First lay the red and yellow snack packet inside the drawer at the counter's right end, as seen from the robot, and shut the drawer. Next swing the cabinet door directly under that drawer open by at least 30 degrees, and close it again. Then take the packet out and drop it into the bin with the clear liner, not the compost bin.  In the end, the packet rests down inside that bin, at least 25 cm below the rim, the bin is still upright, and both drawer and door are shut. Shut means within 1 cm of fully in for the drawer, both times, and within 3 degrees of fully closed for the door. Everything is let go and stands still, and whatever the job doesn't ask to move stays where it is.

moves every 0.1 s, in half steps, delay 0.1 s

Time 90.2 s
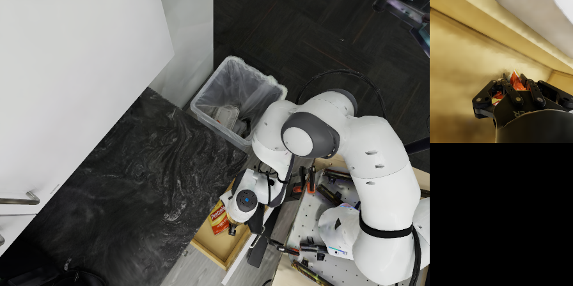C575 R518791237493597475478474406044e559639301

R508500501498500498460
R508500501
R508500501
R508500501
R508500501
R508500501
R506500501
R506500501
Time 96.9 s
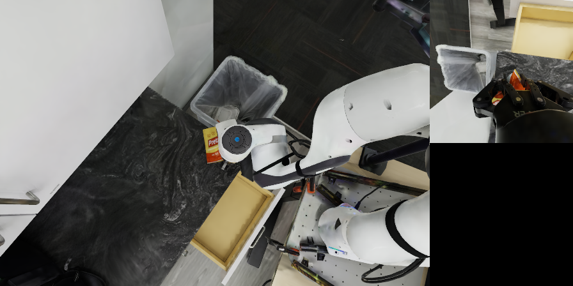C575 R514731303503599511450511414042e590583278

R518514589514520497490
R518514589514520497490
R520516589512520497490
R522524586510520497490
R522532584510520497490
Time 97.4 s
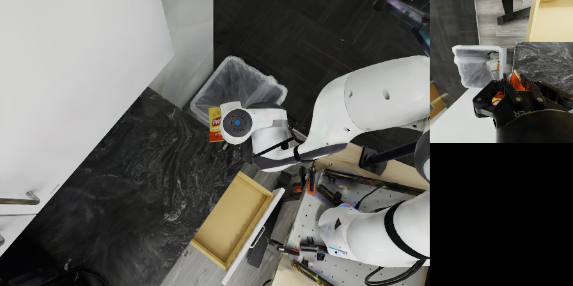C575 R517730322505598520442520421042e590585280

R523546582508520497490
R523554578506518497490
R525564576506516497490
R525570576504516498490
R526580572504516498490
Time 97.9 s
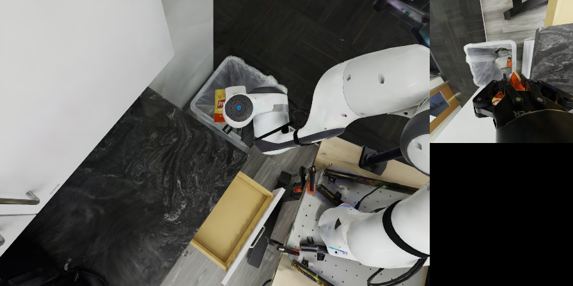C575 R521733339508596527436526428041e589589285

R528586568504514498490e479562562
R530594564504512498490e477566560
R529598560504512500490
R527604554502510502490
R528608550502508502490
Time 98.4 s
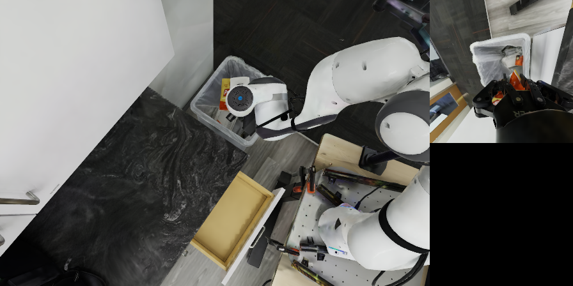C575 R526742354512594532432531433041e587597293

R530612548500508502490
R530616546500506502490
R528614540500506502490
R525608532
R522598522
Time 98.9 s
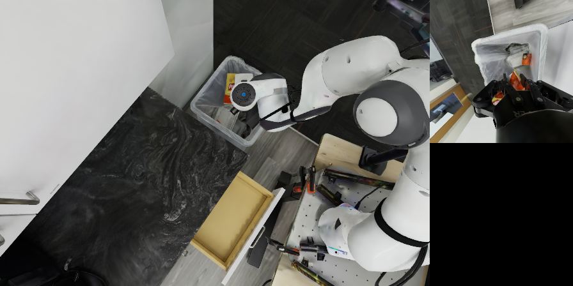C575 R531754365513593535431533436041e586607301

R515580509
R514572505498504502490
R514566501
R516566499
R518564494
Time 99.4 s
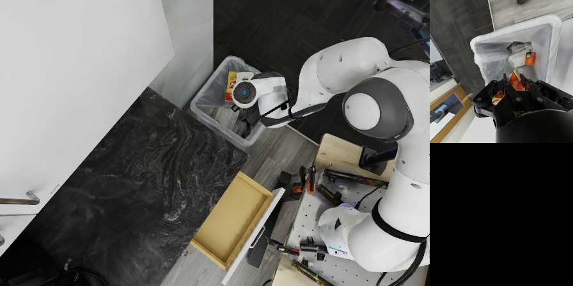C575 R532760370513593536430534437041e586613305

R519564492498504502490
R519564492
R519564490
R517562490
R515558487
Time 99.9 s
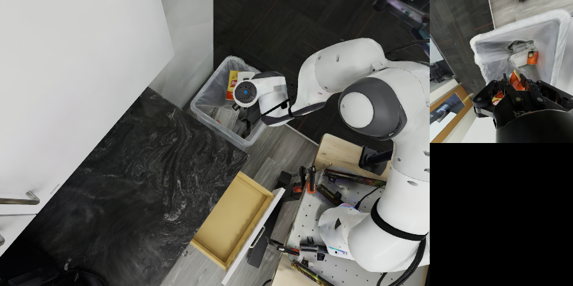C575 R533763373513592536429534438041e585616306

R515554483e485528509
R514550479e485524507
R514548477
R514546475
R516546475
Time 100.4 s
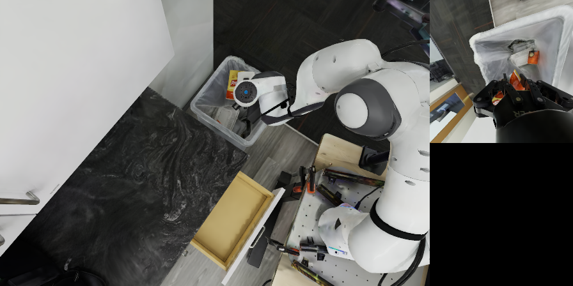C575 R533764373512592537430534438041e584617306

R514540477
R511530485
R503514494
hold
R496494504
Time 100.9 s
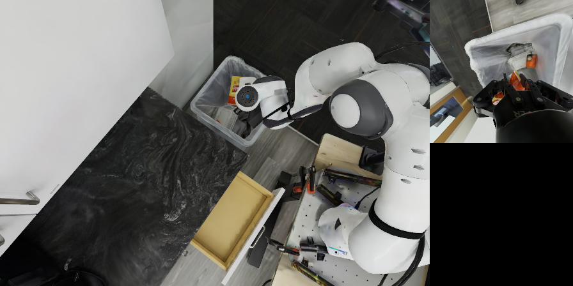C575 R536770370513593534429532438041e583620307

R498492504
R500494502
R502496500
R502496498
R502496498
R502496498
R502496498
R502496498
R502496498500500498524
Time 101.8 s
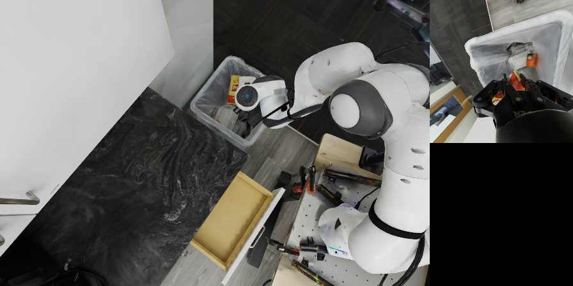C575 R535770371512593535429533438040e583620307

R502496498500500498524
R502496496500500498524
R502496496500500498517
R503498494500500498509
R503498494
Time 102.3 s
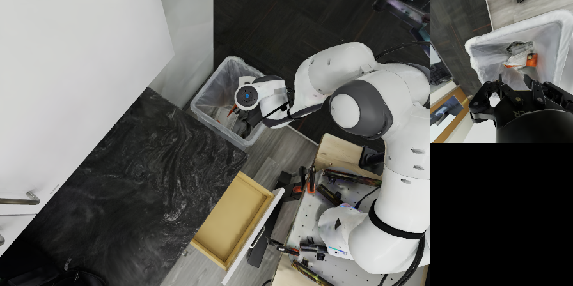C575 R535770370512593535429533438064e583618307

R505466461497500490500
R506432431494500482500
R505400401492498477500
R508378383492496473500
R512382385492496473500
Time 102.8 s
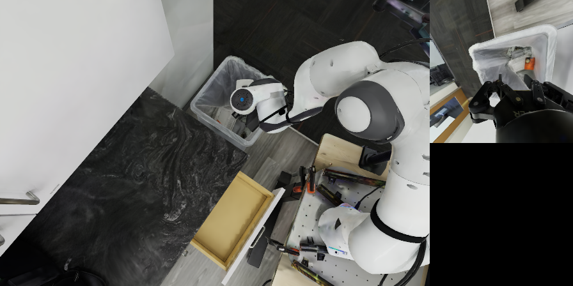C575 R534760360520592532431537437064e583610301

R519396392490496475500
R519418400488496479500
R518436408488494483500
R514452408487494487500
R510462407487494491500
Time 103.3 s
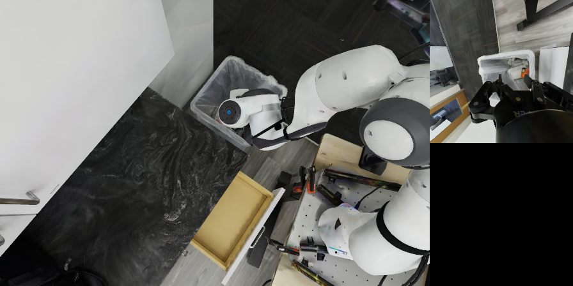C575 R536745341532590529437543435064e582595289

R506472405488494495500
R502478405488494497500
R500488406488494499500e492470457
R496494406488496501500e490474461
R490502407488496503500
